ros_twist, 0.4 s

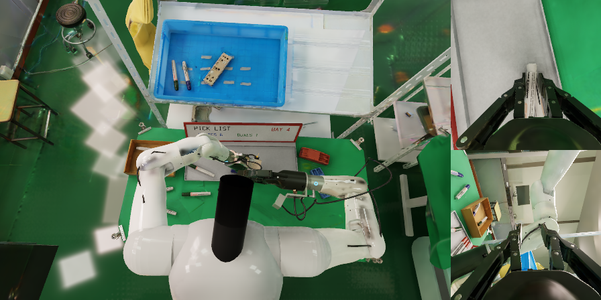R 252 -53 343, 10 100 0, 5 -1 100, 34. L 349 -136 29, -2 -51 -86, -98 18 -9, 23. Camera 32 10 1247, 33 -1 -94, 1 -100 1

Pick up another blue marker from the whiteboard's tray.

right_twist: {linear: {x: 0.000, y: 0.000, z: 0.000}, angular: {x: 0.00, y: 0.00, z: 0.00}}
right_gripper: {position: 0.033}
left_twist: {linear: {x: 0.000, y: -0.002, z: -0.011}, angular: {x: 0.00, y: -0.01, z: 0.00}}
left_gripper: {position: 0.017}
